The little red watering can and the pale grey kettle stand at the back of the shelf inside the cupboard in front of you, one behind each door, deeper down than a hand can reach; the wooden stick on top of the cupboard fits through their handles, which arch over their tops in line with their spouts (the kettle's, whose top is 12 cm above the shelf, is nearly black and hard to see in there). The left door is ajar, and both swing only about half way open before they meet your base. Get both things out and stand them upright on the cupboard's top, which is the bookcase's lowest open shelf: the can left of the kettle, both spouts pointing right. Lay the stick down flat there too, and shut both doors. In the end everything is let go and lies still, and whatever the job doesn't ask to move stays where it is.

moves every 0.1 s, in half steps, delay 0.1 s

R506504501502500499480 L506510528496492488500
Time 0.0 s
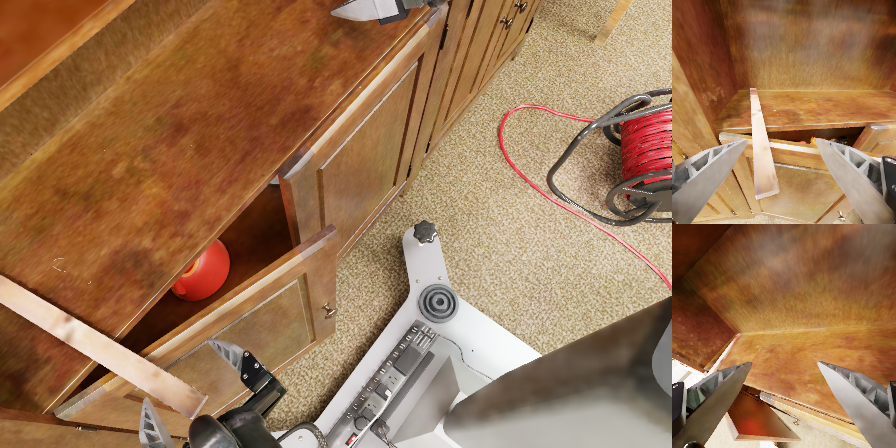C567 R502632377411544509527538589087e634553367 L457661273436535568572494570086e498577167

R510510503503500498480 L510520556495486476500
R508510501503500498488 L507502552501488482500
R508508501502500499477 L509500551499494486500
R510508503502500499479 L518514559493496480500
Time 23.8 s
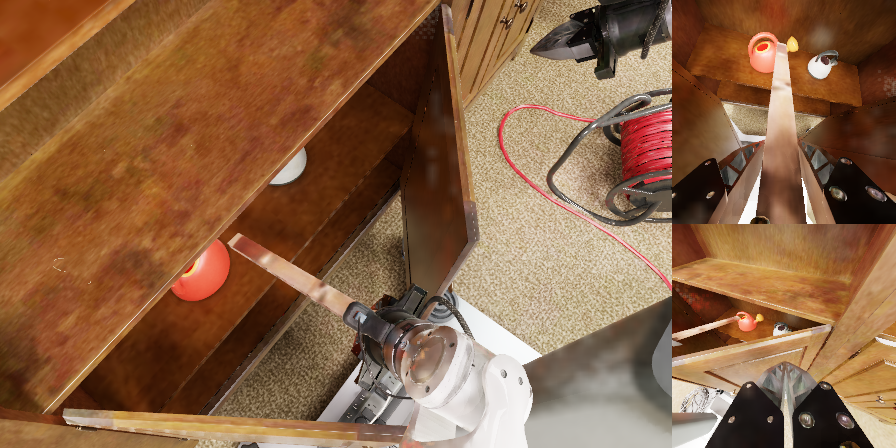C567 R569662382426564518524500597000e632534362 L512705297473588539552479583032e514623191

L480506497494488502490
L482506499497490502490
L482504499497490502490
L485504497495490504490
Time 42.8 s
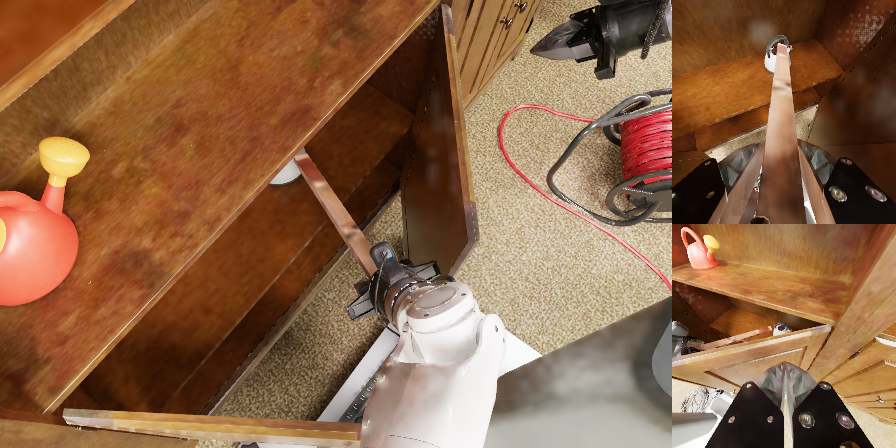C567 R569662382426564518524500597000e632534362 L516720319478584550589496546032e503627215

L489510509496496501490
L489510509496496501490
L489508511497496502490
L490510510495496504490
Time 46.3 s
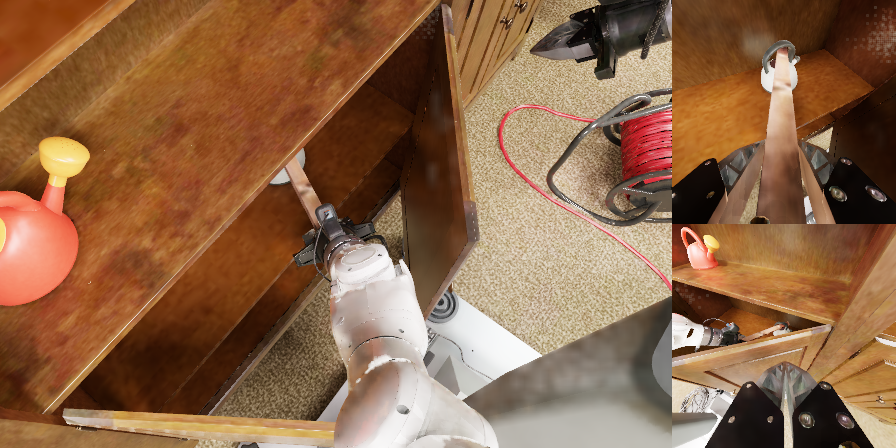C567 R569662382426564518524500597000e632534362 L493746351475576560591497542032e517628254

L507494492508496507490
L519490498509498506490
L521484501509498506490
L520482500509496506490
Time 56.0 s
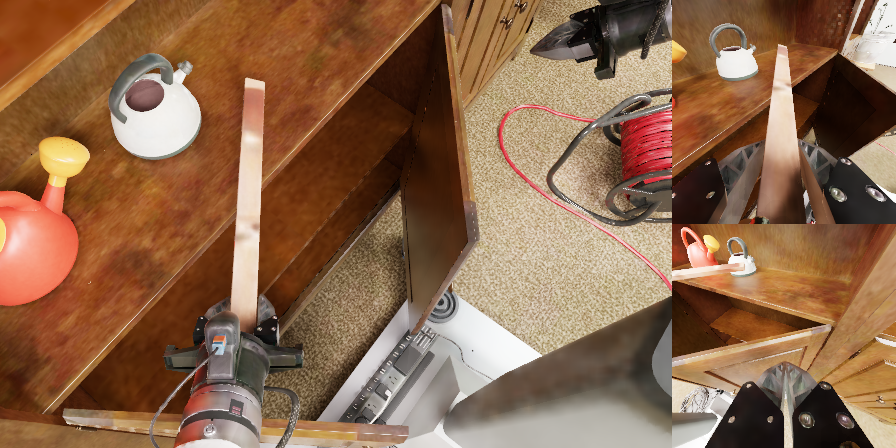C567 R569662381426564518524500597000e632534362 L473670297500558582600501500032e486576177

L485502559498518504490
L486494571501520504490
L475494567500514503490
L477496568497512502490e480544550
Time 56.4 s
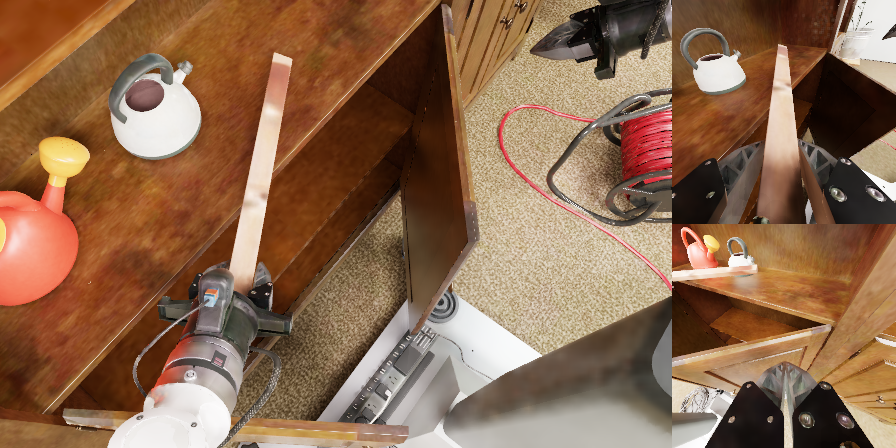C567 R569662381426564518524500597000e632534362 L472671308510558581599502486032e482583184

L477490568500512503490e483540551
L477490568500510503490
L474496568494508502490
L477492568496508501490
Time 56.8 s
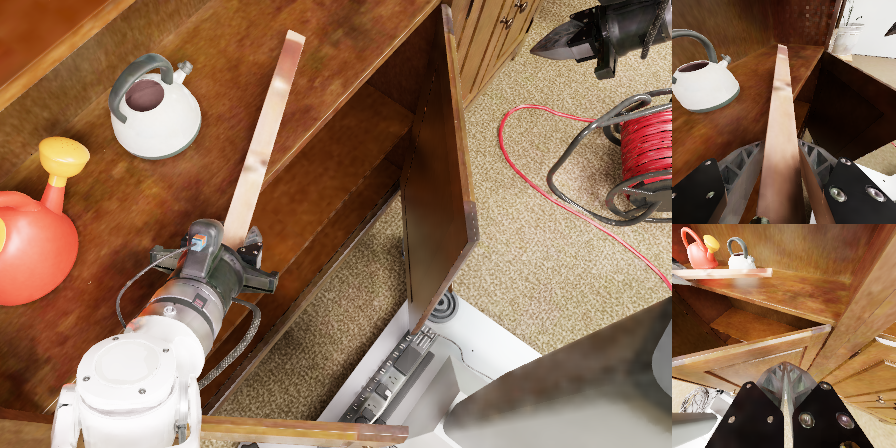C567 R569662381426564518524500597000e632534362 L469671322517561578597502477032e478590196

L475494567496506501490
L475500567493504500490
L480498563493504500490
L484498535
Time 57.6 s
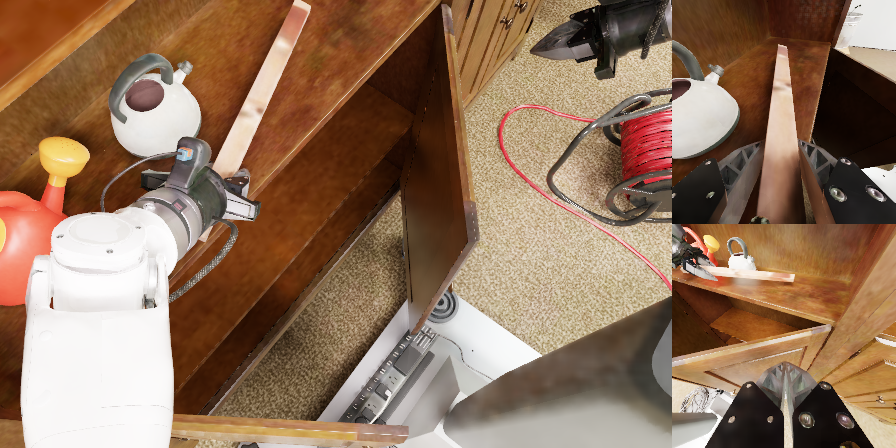C567 R569662381426564518524500597000e632534362 L465672342522566572595501470032e473595218

L490504520497500500490
L491508512
L489508509
L489510506
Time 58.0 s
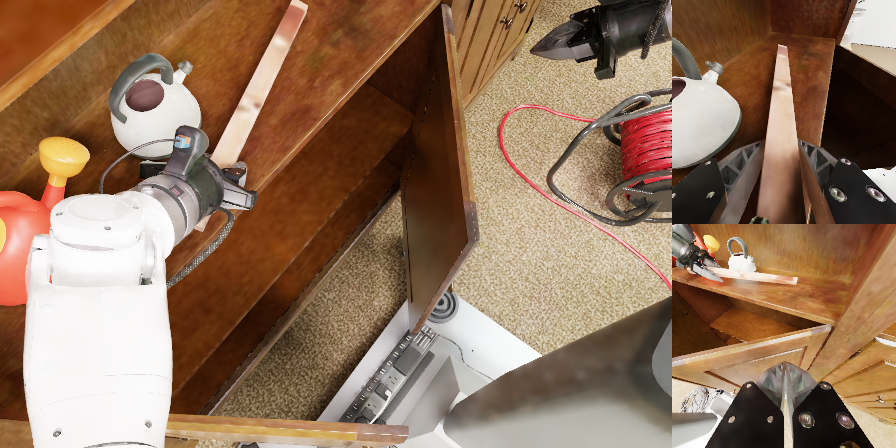C567 R569662381426564518524500597000e632534362 L463674346522567571595500470032e472596223

L492510506
L494510505
L496510501
L496506498498500501517
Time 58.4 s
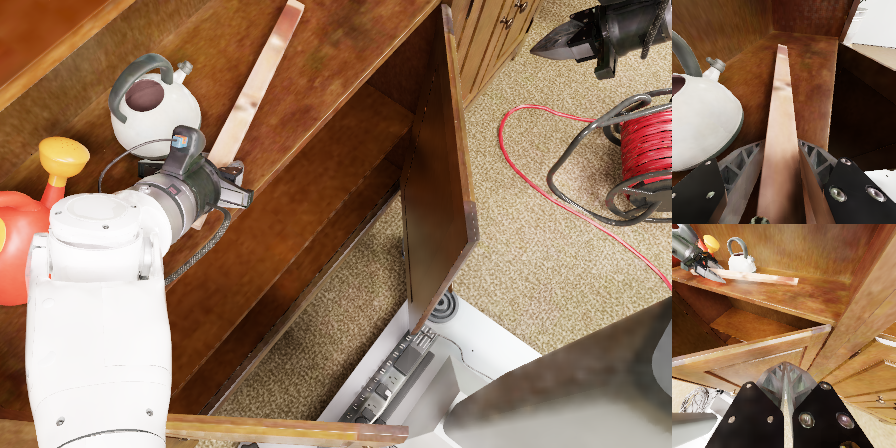C567 R569662381426564518524500597000e632534362 L462676347522567571595500470032e473597225

L498504497498500501517
L499502498499500498514
hold
hold
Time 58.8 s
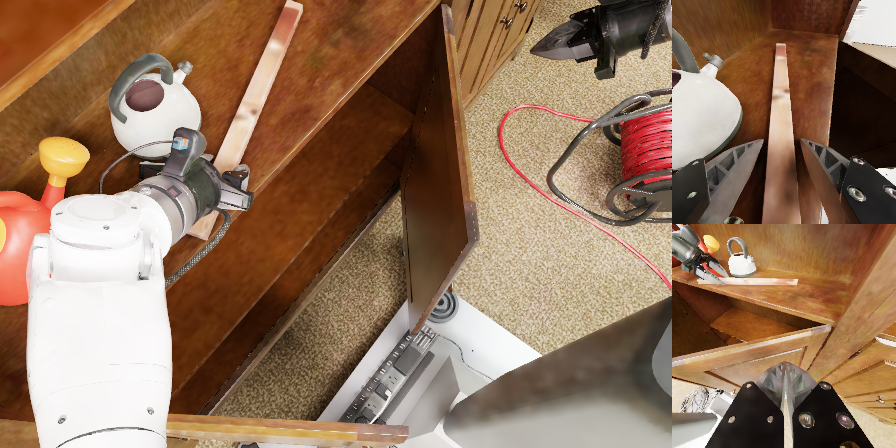C567 R569662381426564518524500597000e632534362 L462677346523567570595500469048e473597226

hold
hold
hold
hold
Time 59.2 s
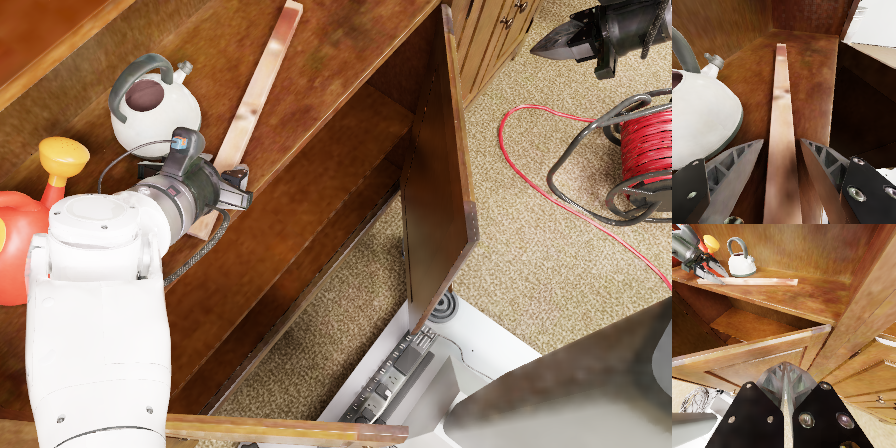C567 R569662381426564518524500597000e632534362 L462677347523567570595500470048e473596225

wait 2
L501476484501500502494
L501450469501500502494
L500442467
L501462479505502504478
L499486478509502506479
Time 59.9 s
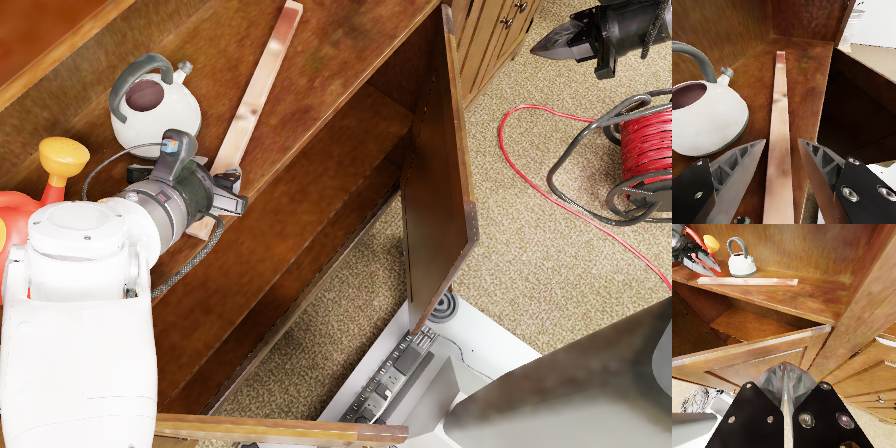C567 R569662381426564518524500597000e632534362 L462669341522567571595501470038e472593218

L495500464510502507473
L497502450510502507484
L502494440509498506488
L509488433507494502500
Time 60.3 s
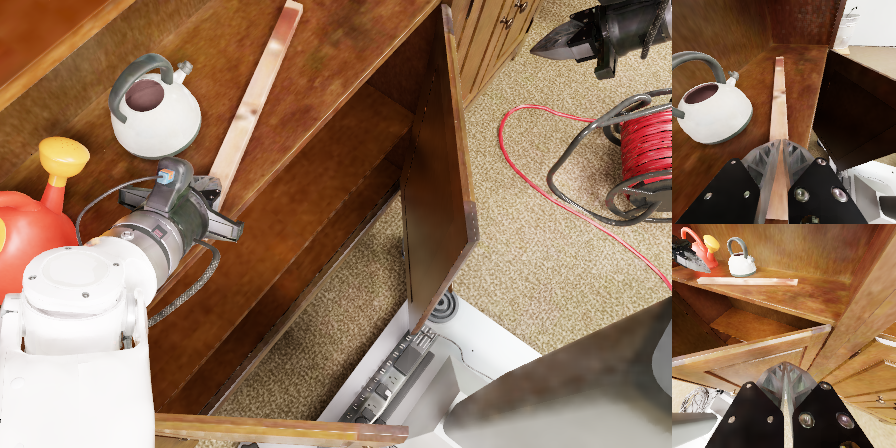C567 R569662381426564518524500597000e632534362 L460667333519563576595508470002e473591208

L515484433507494502500
L517490434504494502500
L521496431503492500500
L518498431504490499500
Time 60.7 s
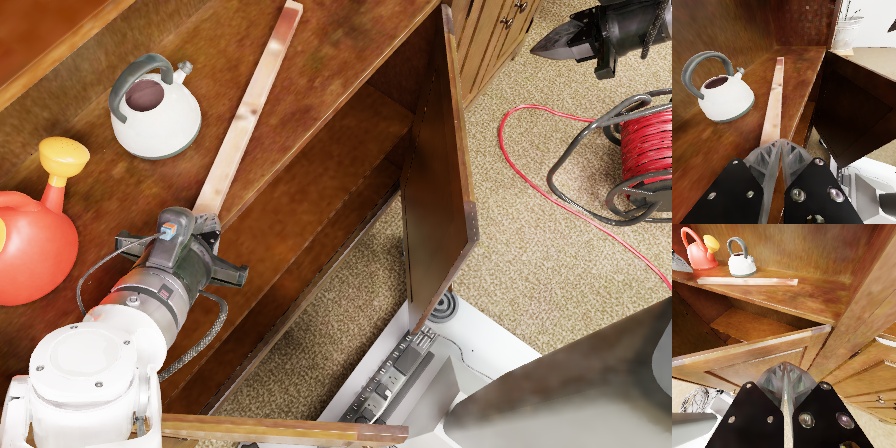C567 R569662381426564518524500597000e632534362 L461665319514560579596511475000e477587193

L519500430502488499500
L522506430499486496500
L525506433499488496500
L524508429499486496500
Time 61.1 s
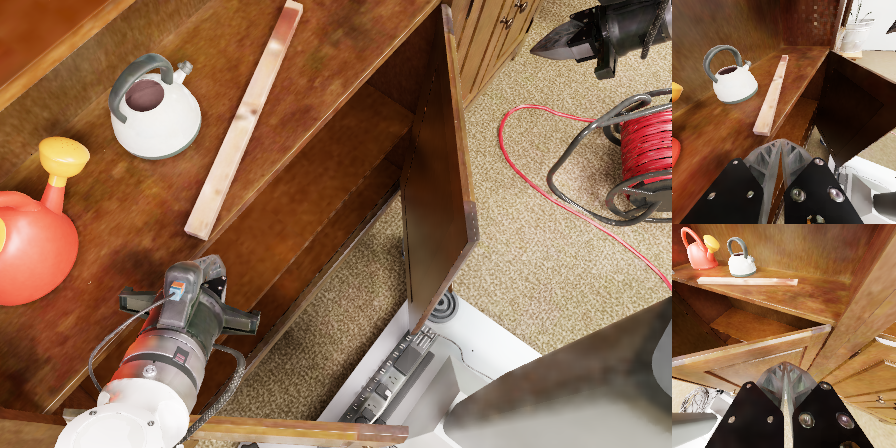C567 R569662381426564518524500597000e632534362 L464665305507559581598510485000e483580181

L522508427499482496500
L524512429496482495500
L526510432496484495500
L525508431496482495500
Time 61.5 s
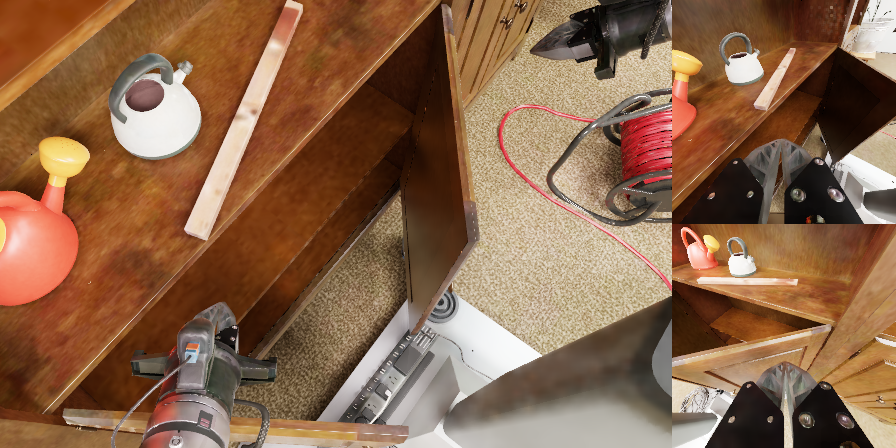C567 R569662381426564518524500597000e632534362 L466667291498560580600508497000e489571173

L525510431495480494500
L525510431494478492500
L525510431495478494500
L525510431495478494500
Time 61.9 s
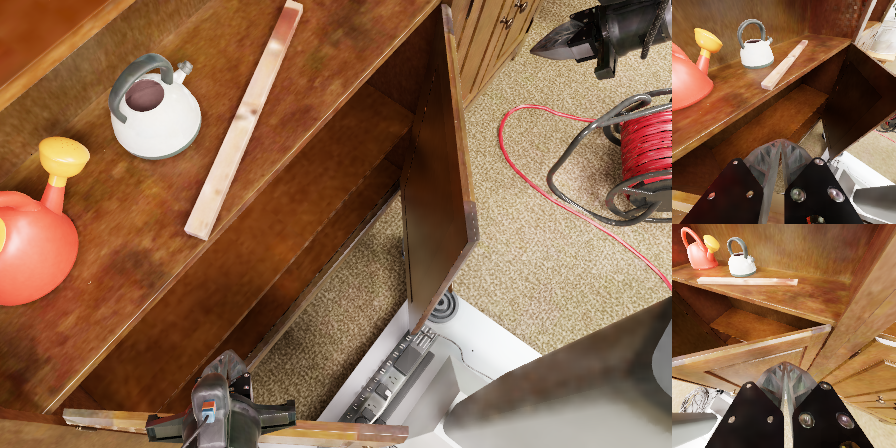C567 R569662381426564518524500597000e632534362 L469668277488562577599505512000e495562168

L526510429494478492500
L524508429492476493500
L525506431492476493500e511452501
R488520481 L526514435492476493500e504462505
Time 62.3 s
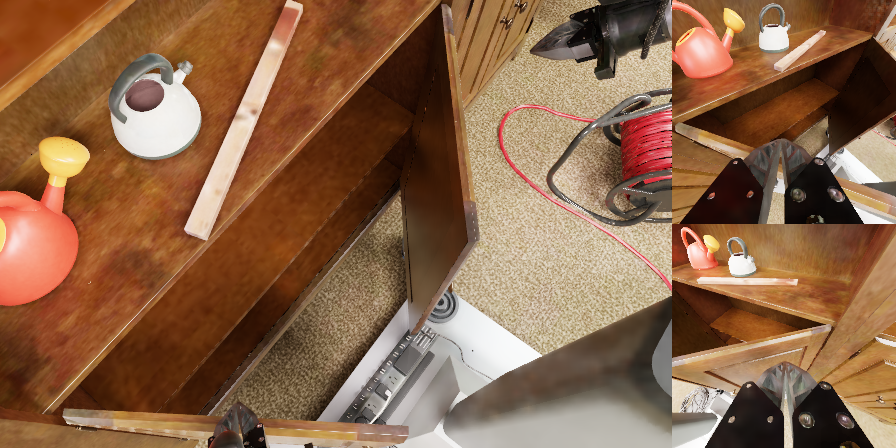C567 R569662381426564518524500597000e632534362 L473670262477566571596502529000e500554166

R477538460499500496500 L523520437494478495500
R473542448496500495500 L522522440494480495500
R471538449499500496500 L515546461495488496500
R471544449498500494500 L509564488
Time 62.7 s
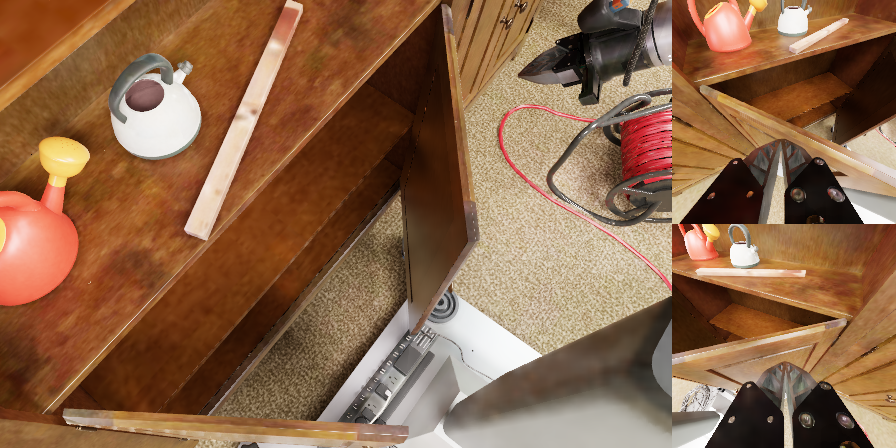C567 R565669375428567518524499597000e634540363 L476674251469570564590500543000e500551167

R470542447 L505572496
R470544457498500497500 L502554519
R470550457 L500536546
R468546464498500497500 L498522560
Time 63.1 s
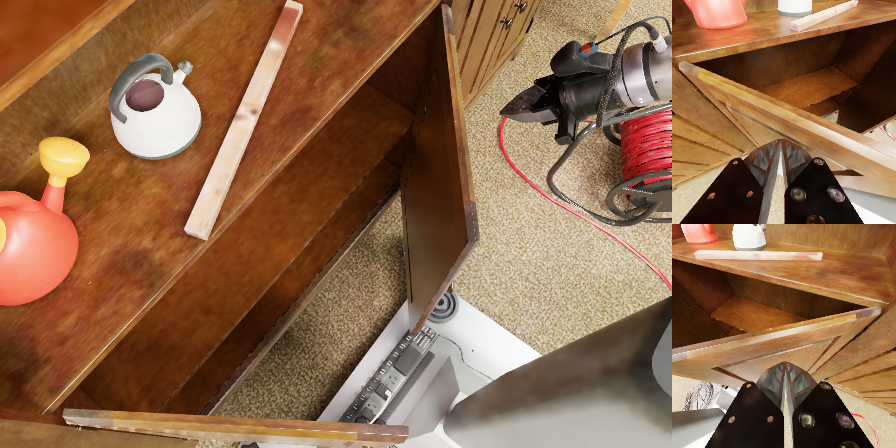C567 R560679365430569517524500597000e637551365 L477686253469571564590500544000e495562168

R461540482 L491510564
R446532499 L493500573
R441528505 L493490583
R436514506 L489490581
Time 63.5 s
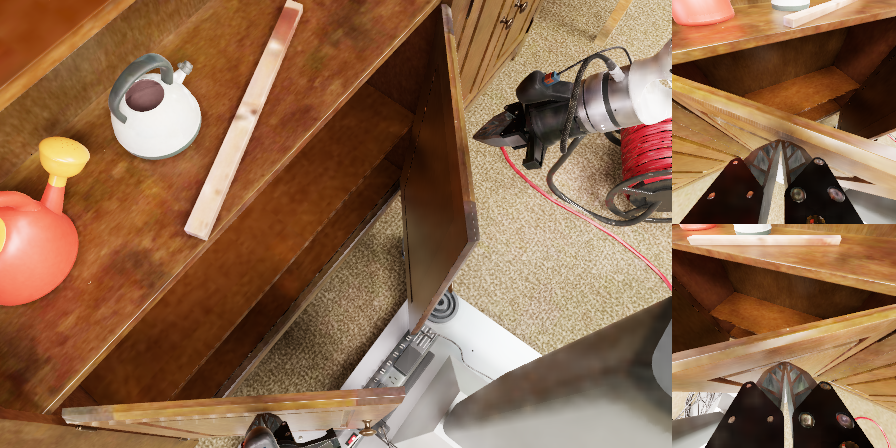C567 R551687361431571516524501597000e641564364 L476689265469571563590501544000e492572171

R430502508 L484492578
R426494509 L479494574
R421492512 L472494572
R428496518 L465494570
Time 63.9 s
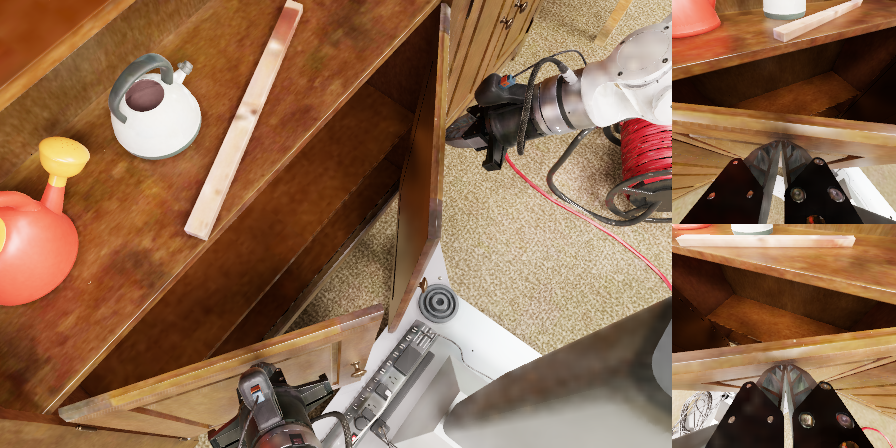C567 R538688362432571516524500597000e641576363 L474689280470571563590500543000e488580176

R431498518 L463494566
R433496524 L457494563
R433496528 L453494561
R439498529 L454496555e493536528
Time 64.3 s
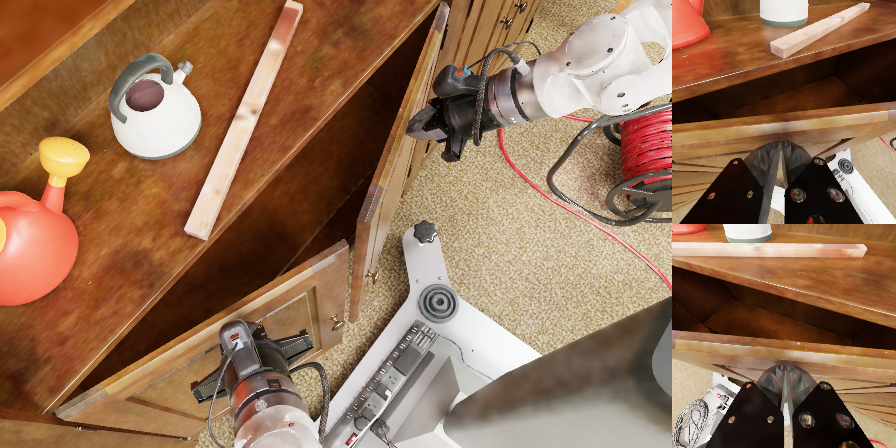C567 R525688366432571516524500597000e639587362 L468689293470571564590500543000e485587182

R460498520 L468496537e499526516
R471500517 L472496526
R473502518 L474500522
R472498516 L473498523
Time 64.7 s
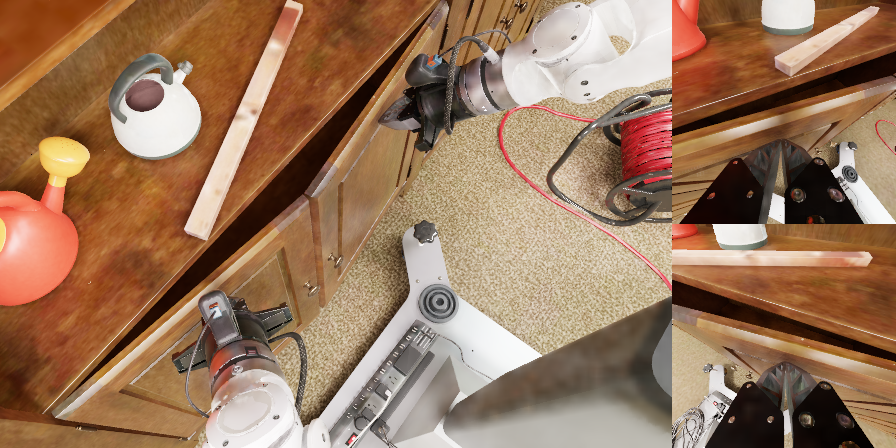C567 R516688370431571517524501597000e635593361 L462688301469571564590500543000e484592186

R478500514 L476498518
R481500512 L483500513
R486500511 L484498512
R490498507 L490498507
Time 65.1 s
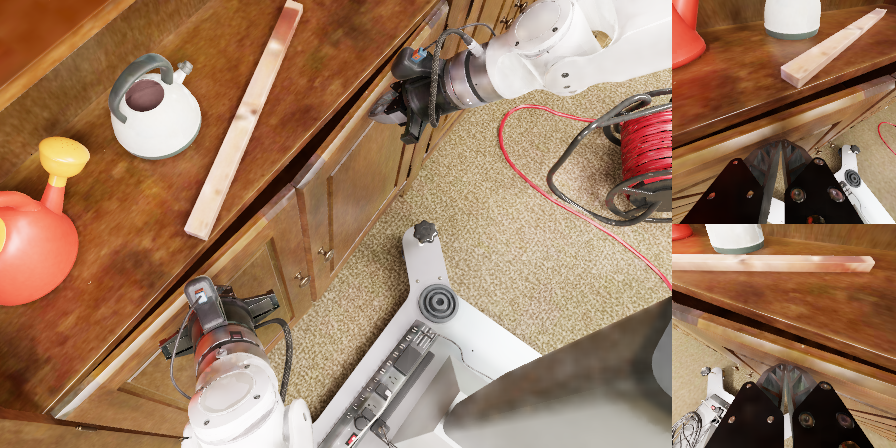C567 R512688372431571517524501597000e633596361 L458689304469571564590500543000e483594189

R490498507 L489496509
R490500507 L489498509
R489500509 L486498511
R489500509 L487498510
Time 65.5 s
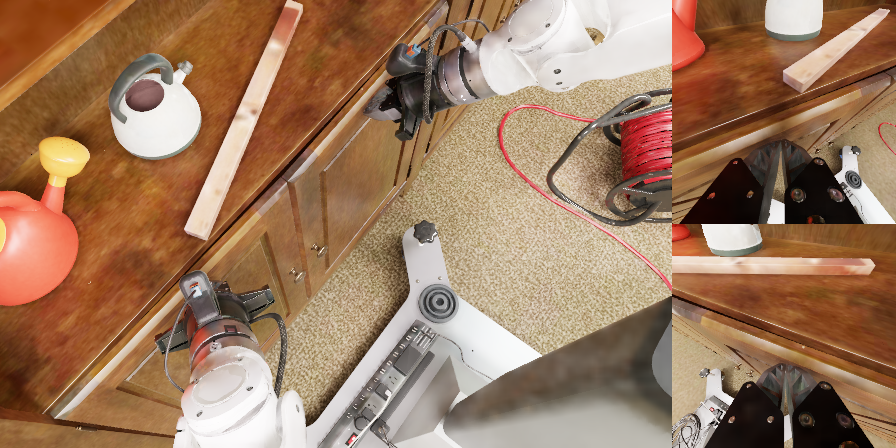C567 R510688374431571517524501597000e632597361 L456689306469571564590500543000e483594190

R494500505 L491498504
R497498502 L492496503
R497496502 L491494502
R497496502 L491494502
R498496504 L491494502
R498496504 L492494503
R497498502e502508493 L492494503
R497498502e502508493 L491494502
